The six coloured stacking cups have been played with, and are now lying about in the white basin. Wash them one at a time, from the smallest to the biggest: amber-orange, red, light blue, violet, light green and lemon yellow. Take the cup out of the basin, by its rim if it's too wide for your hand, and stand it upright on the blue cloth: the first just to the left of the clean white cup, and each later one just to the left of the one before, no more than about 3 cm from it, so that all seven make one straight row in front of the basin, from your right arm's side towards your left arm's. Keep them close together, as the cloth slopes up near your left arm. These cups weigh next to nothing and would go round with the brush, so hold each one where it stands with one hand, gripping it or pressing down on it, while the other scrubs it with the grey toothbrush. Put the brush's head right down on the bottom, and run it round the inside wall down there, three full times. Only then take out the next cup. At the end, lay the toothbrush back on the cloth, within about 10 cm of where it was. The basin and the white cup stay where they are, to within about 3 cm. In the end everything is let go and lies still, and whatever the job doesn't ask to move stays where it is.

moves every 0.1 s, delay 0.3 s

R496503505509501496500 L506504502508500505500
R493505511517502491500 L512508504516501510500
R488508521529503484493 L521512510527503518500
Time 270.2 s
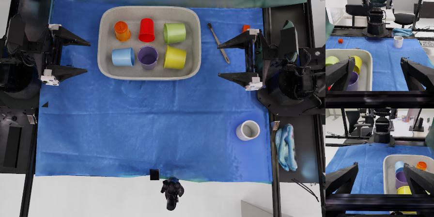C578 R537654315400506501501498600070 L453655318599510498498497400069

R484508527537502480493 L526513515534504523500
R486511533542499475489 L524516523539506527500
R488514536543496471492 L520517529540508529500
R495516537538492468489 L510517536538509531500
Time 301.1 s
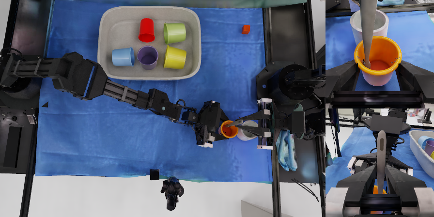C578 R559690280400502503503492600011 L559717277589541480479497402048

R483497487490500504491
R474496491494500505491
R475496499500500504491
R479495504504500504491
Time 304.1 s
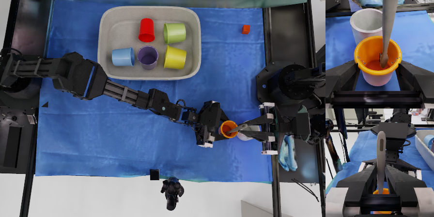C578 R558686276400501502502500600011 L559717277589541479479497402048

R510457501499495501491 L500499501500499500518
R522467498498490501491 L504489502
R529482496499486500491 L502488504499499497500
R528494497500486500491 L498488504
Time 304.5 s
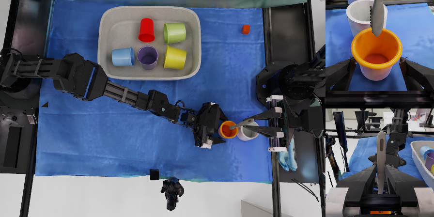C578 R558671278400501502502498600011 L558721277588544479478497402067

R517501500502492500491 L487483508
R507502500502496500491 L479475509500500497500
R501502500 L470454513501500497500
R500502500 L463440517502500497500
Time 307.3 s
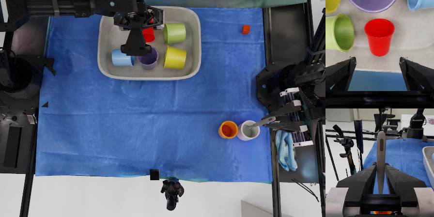C578 R568664277401501485485500599011 L485696366509595530400509503065

L497505502
L498503501
hold
hold
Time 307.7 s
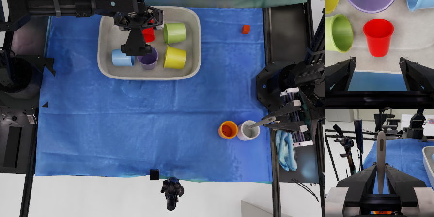C578 R568664277401501485485500599011 L485697366508595529400508503065

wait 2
L501507503
L501513505
L503525509
L504533511
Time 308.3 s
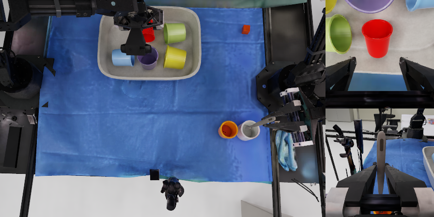C578 R568664277401501485485500599011 L485698367508595529400507503065

L504540512
L504542513
L503535510
L502526508
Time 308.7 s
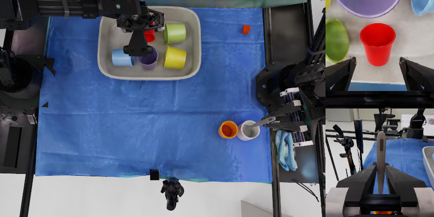C578 R568664277401501485485500599011 L486707369508596528400507503065

L501516505
L500511503
L501504501
L500502501
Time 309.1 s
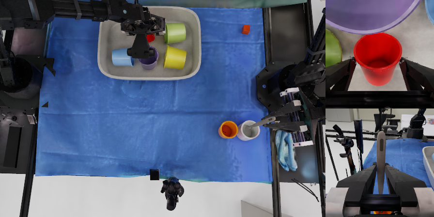C578 R568664277401501485485500599011 L487719373507596528400507504065

hold
hold
hold
hold
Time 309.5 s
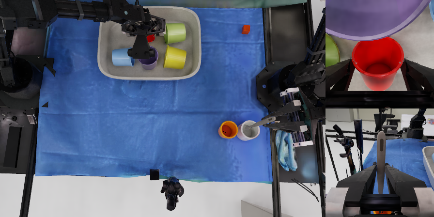C578 R568664277401501485485500599011 L487720373507596528400507504065

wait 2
L500499500500499500460
L499500500500499500460
L500500499500500500460
L500500499500500500460
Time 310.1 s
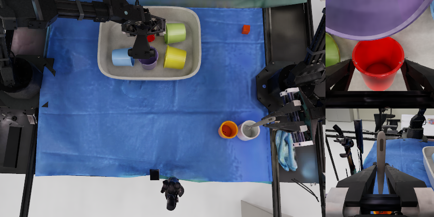C578 R568664277401501485485500599011 L487720373508596528400507503059

L500499500500500500460
hold
hold
hold
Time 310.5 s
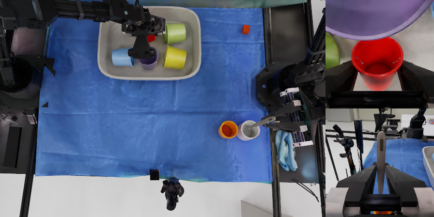C578 R568664277401501485485500599011 L487720373508596528400507502052

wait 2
L500494500
L500490500
L501472500
L503454500
L505432502501500497490
L506419502501500497490
L519427490500496488490
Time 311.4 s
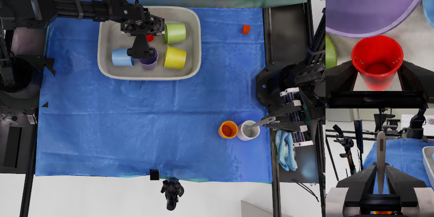C578 R568664277401501485485500599011 L485718373505596528400504502052

L532441477499492480490
L546460461496489472490
L556471447493488468490
L558477439489488466490
